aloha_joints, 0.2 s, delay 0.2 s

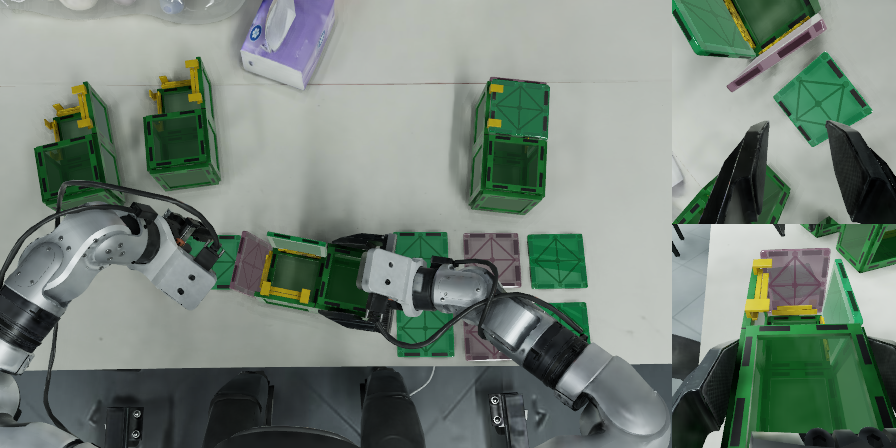R joints -51 -65 66 -14 54 1 29, 245 -14 79, 14 90 -42, 99 -15 1, 81. L joints -52 77 -46 -5 -4 -16 -67, 272 151 83, 11 -39 -91, -73 59 -34, 36. Camera 123 -20 860, 24 1 -97, 4 -100 0
[-0.907, 1.347, -0.803, -0.090, -0.071, -0.280, -1.171, 0.42, -0.885, -1.133, 1.154, -0.249, 0.941, 0.014, 0.513, 0.95]

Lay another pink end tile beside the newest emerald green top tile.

[-0.941, 1.357, -0.774, -0.225, 0.276, -0.599, -1.042, 0.42, -0.876, -1.135, 1.166, -0.247, 0.941, 0.026, 0.509, 0.77]
